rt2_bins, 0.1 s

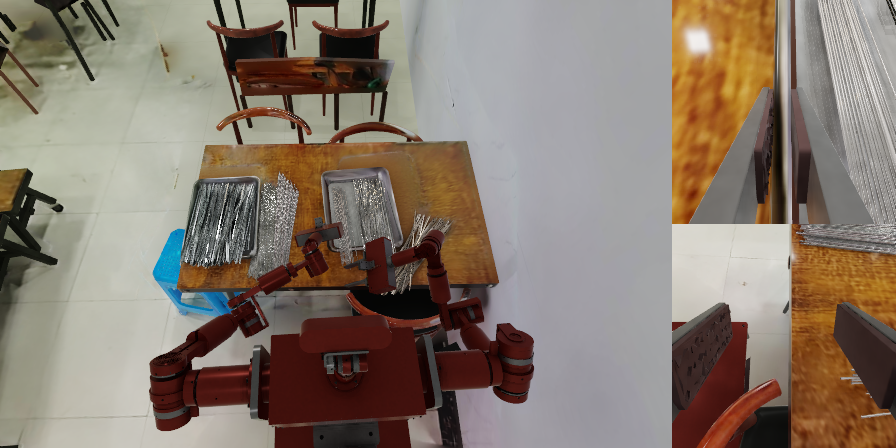R 349 -46 139, 5 73 -68, 100 -2 6, 57. L 602 19 42, 67 -19 -72, 3 -96 29, 8. Camera -113 23 1287, 50 -3 -87, -6 -100 0

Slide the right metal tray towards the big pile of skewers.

0 128 128 128 128 128 128 102 126 132 128 128 128 128 255
